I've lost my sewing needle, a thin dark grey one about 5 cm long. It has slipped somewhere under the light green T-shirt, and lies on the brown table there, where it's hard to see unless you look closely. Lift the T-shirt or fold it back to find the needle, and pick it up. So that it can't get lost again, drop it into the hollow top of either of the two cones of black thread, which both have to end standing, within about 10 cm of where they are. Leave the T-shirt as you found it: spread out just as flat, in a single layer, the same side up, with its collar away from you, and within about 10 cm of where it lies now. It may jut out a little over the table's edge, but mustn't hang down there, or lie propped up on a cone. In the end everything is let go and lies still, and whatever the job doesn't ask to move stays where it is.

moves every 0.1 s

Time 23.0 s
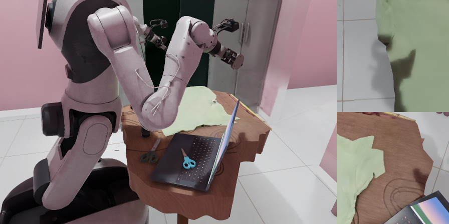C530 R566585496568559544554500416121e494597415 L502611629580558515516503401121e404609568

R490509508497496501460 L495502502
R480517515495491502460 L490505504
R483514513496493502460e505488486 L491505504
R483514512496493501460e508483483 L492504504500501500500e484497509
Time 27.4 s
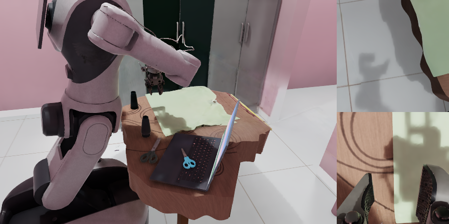C530 R486653557498598521596496527039e515582471 L464629645582558505505501400121e361585584

R495506506498497500500 L495502503e490483511
R492507506498497501500 L493505501
R493506505498497501500e499493513 L495504500
R493506504498498501500e501491512 L497503501
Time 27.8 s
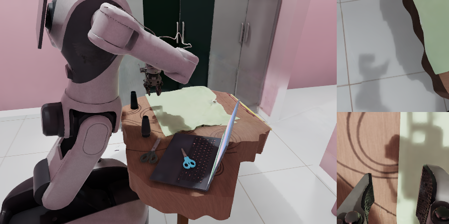C530 R483655559496598518595499531039e514581475 L462630645581558504505501400121e358581587

R497504504499498499500 L497502501500501500500e495488508
R497504504499498499500 L497502501e494485510
R496504504499498500500 L495503500
R496504504499498501500 L496503500
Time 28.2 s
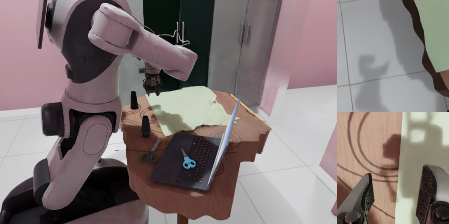C530 R481656560496599516594499533039e513580479 L461630645581558504504501400121e357577589

R497503502e501494506 L498502501
Re502494504 Le499495504
R503500500 Le499495504
hold
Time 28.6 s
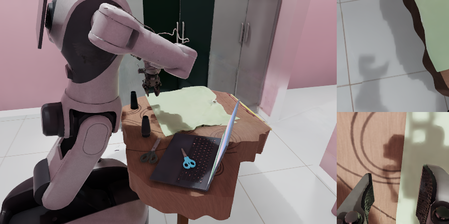C530 R481657561495599516594500534039e513579480 L461630646581558504504501400121e356576589

hold
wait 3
R504514499500502499500
R507529498
R504527496499502500500
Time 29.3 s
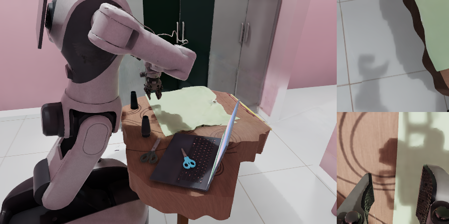C530 R483663560496599516595498532039e512580479 L461631646581558504504501400121e356576589

R503526495499502501500
R504526498500502500500
R505527496
R501516497500501501500
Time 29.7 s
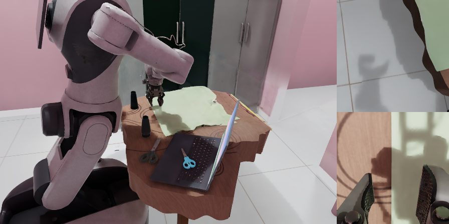C530 R485672559497599516596498530039e510584479 L461631646581558504504501400121e356576589

R500512498
R501513498500501500500
R502514498
R499511499
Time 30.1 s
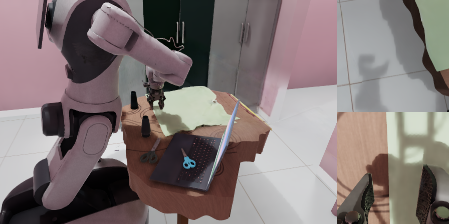C530 R486677559497599516596498528039e509585479 L461631646581558504504501400121e356576589

R499509499499501500500
R499508499
R499507500
R499507500
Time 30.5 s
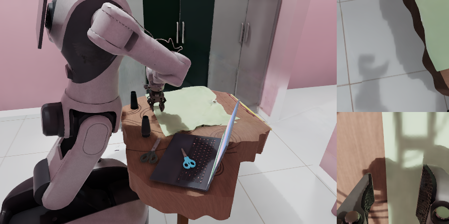C530 R487680559497599516596498527039e507586479 L461631646581558504504501400121e356576589

R499507499
R499505499
R498502500
R498501500
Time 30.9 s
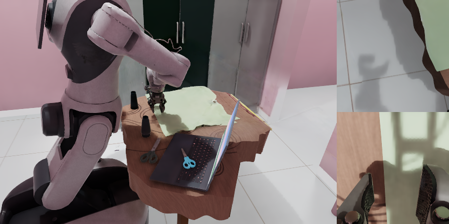C530 R487681558497599515596499527039e507587479 L461631646581558504504501400121e356576589

R497500500
R498500500
R498500500
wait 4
R498502500
R496505499501501501500
R497505499
R500505498
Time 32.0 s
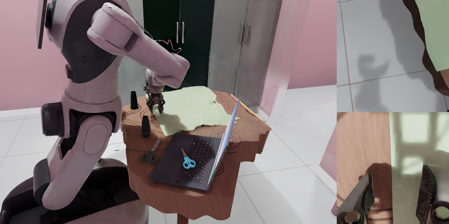C530 R485683558496599516596499527039e506588479 L461631646581558504504501400121e356576589

R502505500
R502505499
R501504500
R501503500
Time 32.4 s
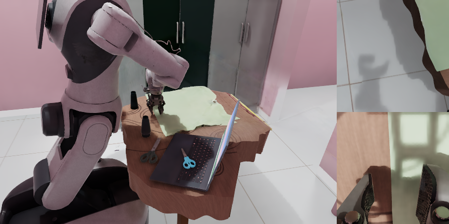C530 R486684558496599516596499527039e506588479 L461631646581558504504501400121e356576589

R501501500
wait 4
R501502500
R501503500
R501502499
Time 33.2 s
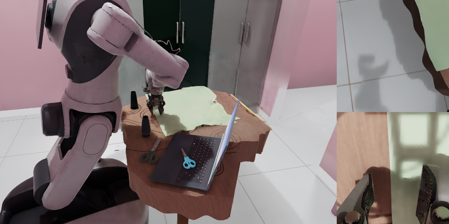C530 R486685559496599517596499526038e505588479 L461631646581558504504501400121e356576589

hold
hold
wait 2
R501501499499500500462
R501501499499500500462
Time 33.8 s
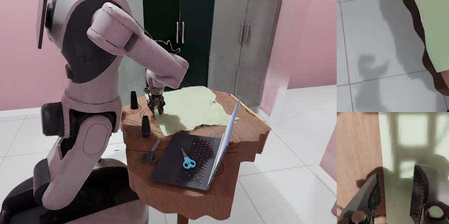C530 R486685559497599517596499526026e505588479 L461631646581558504504501400121e356576589

R498501499499500500474
R501502499500500499492
R501501499500500500492
R501501499500500500492
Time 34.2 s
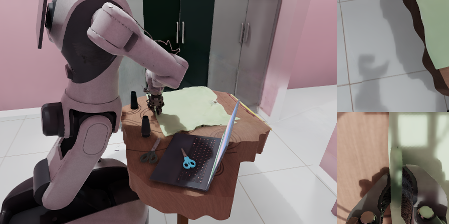C530 R486685559496599516596499527008e506588479 L461631646581558504504501400121e356576589

hold
hold
R503485500
R505471501
R504474505
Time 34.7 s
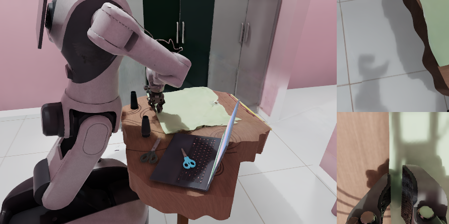C530 R487680558497599515596499526008e508586478 L461631646581558504504501400121e356576590

R506473507 Le498491506
R510468506 Le497490507
R513463509502500499493 L499501499
R516465510502500498493
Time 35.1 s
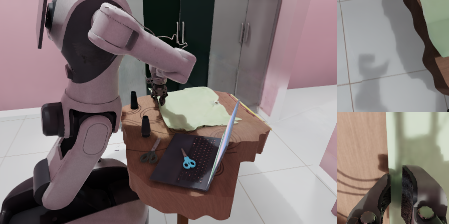C530 R491670559497599515597499526008e512582477 L461631646581558504504501400121e356574591

R518466509502499498493
R522465510502499497493
R514475508 Le498491506
R513475509 L505501491500501500500e498492505
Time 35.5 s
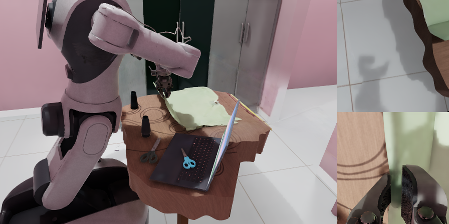C530 R498659561500599516596496526008e516576477 L461630646582558504504501400121e355573592

R516471508501499499493 L510503482500503501500
R522465511502500497493 L514503477499503500500
R513477508502500498493 L509501487
R513479508502499498493 L513500483500502500500
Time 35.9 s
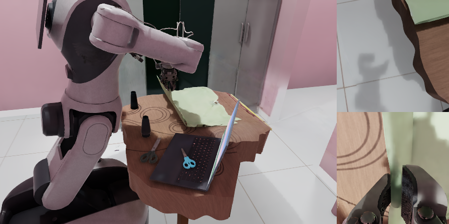C530 R505650563503599517596493526008e519572477 L465631639581558501501500400121e355572592

R518475509502499498493 L518502476501503500500
R524469512502500497493 L522502468500505499500
R527471511502500496493 L521502469500504500500
R528473512503499495493e507476504 L522501470500504500500
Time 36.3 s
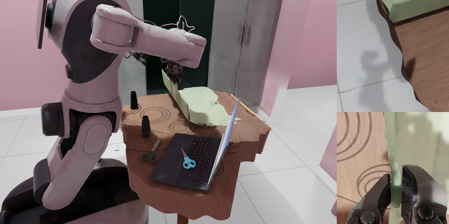C530 R514640566506598518596489526008e521566477 L473633628581559497496501400121e357575592

R529473512503499495493e506475505 L523501468500504500500
R532473512502500494493 L522502469500504500500e508513498
R530474512502500495493 L522501468499504499500e509514497
R528475512502499495493 L522501470499504499500
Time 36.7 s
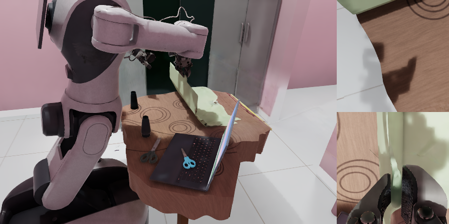C530 R527631569513597520595482526008e523558479 L481634615580560492490500400121e360579592

R517483509502500497493 L514500481
R517483509502500497493 L514500481500502499500
R522479511502499496493e500483506 L517501477501503500500
R529474513502500495493e500479508 L521501468500504500500
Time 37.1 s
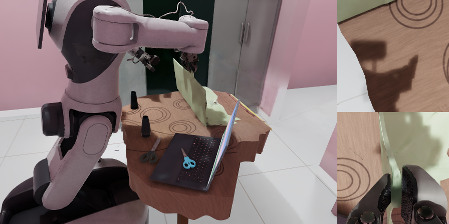C530 R536625572517596522594477525008e523554480 L487635607579560490486501401121e363582592

R518482509501499497493 L514499481
R516483509502499497493 L514500480499503499500
R521480511502499496493 L518502477500503500500
R529475513502500495493 L521502470500504500500e516517495
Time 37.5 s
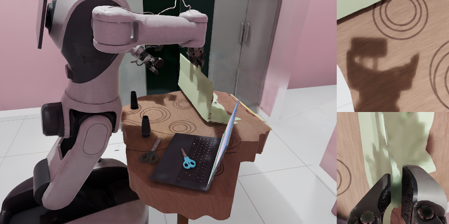C530 R545618575522595523593472525008e523550482 L493636598578561486482501402121e368586592

R517482510502500497493 L514499481e510512495
R512485509502499497493 L514499480499502499500
R512485509502499497493 L516501478500502500500
R515484508502500497493 L517501474500503499500
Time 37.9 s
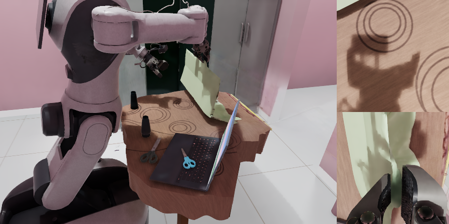C530 R552613577526594524592468525008e522547484 L499637589578561483478501402121e372591591

R511486508 L515500480500503499500
R505491506 L511500485
R500494505 L509500489
R497496505 L507501490500501500500
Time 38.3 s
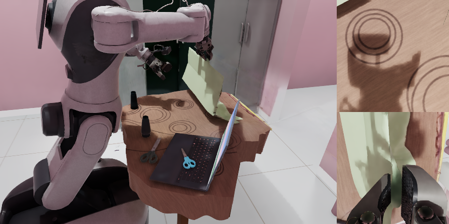C530 R554611577527593524591467524008e521546485 L503637583577560481476501403121e376594590

R497496504 L506500492
R497496504e500493501 L505500494
R497498503e500493501 L505501495500501499500
L504501495
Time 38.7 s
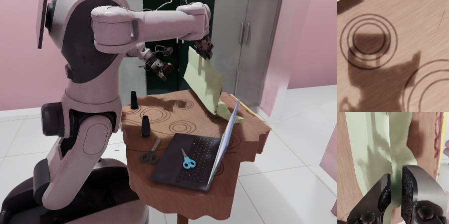C530 R554611578527593525591467524008e521545485 L505637580577560480474501403121e378595589

L504500495
L504500495
L503500497
hold
